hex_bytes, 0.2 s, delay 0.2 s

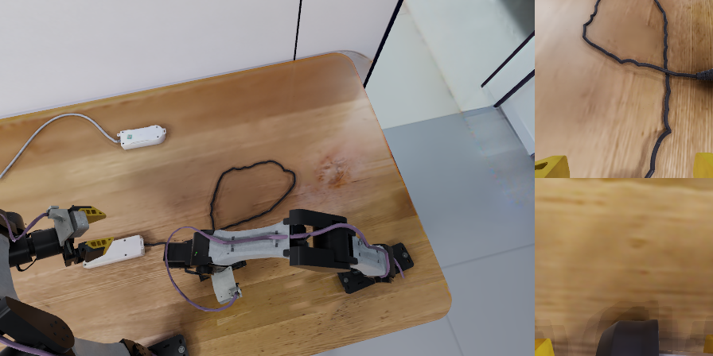R -119 924 113, 2 100 0, -94 2 -35, 67. L -366 740 169, 77 50 39, 46 -1 -89, 55. Camera 942, 0 93 37, 100 0 0

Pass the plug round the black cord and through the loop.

6E064D7227C47F8BEA48E8008008008008008006BF
